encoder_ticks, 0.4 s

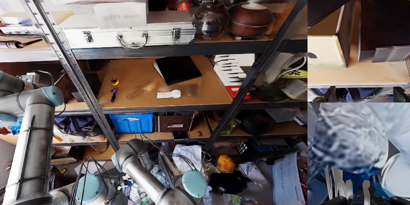R joints 136 15 86 -187 -92 -24, 204 137 -895, -2 -6 -100, -94 35 0, 10. L joints 108 -114 107 -110 -100 -163, 380 464 120, 48 -3 -88, -3 -100 2, 88. Camera -129 -66 637, 67 -1 -74, -3 -100 -2
3593,2217,3027,-83,1004,1776,10,3273,754,3261,799,913,190,88

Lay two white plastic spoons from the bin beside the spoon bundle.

3590,2197,3060,-98,1005,1772,0,3273,754,3261,799,913,190,88
